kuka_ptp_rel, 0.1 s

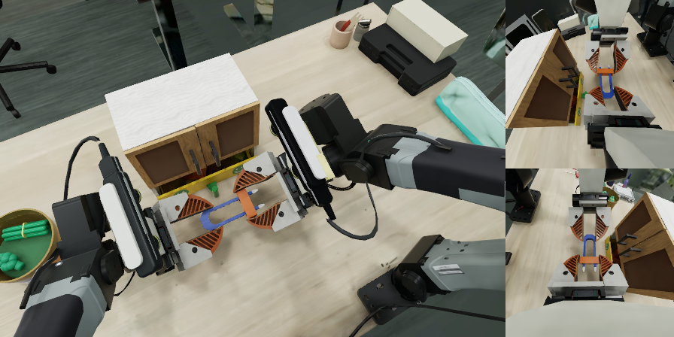R joints 15 76 38 -16 -50 -64, 253 -32 123, 16 84 -52, 97 -2 26, 53. L joints -8 84 41 -21 60 78, 258 48 118, 9 -88 -46, -96 3 -26, 35. Camera 66 58 659, 41 -21 -89, -46 -89 0

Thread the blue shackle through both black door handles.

R: PTP_REL {A1 0.03, A2 0.02, A3 0.52, A4 -1.08, A5 0.91, A6 -0.26}
R: GRIP(38.5)
L: PTP_REL {A1 0.02, A2 0.10, A3 0.15, A4 -0.36, A5 -0.59, A6 0.00}
L: GRIP(21.0)
